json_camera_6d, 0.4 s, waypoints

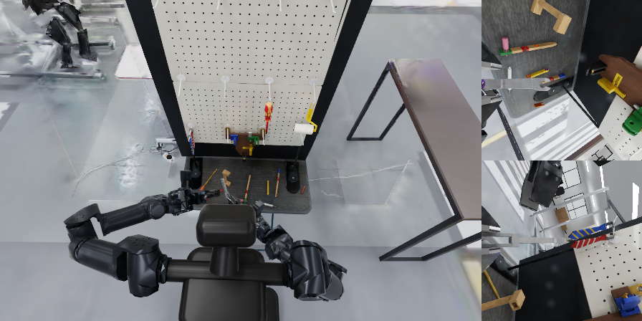R -46 194 1278, -68 -59 43, 70 -36 62, 17. L -120 152 1238, 74 -11 67, 67 -1 -74, 28. Camera 1369, 1 -55 -83
{"right": {"position": [-0.046, 0.194, 1.278], "rotation": [0.206, -0.723, -0.659, 0.699, -0.363, 0.616], "gripper": 0.017}, "left": {"position": [-0.120, 0.152, 1.238], "rotation": [-0.089, -0.994, -0.071, 0.670, -0.007, -0.742], "gripper": 0.028}}

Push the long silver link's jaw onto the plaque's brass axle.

{"right": {"position": [-0.046, 0.194, 1.277], "rotation": [0.206, -0.723, -0.660, 0.699, -0.363, 0.616], "gripper": 0.000}, "left": {"position": [-0.081, 0.154, 1.273], "rotation": [-0.091, -0.993, -0.070, 0.664, -0.008, -0.748], "gripper": 0.029}}
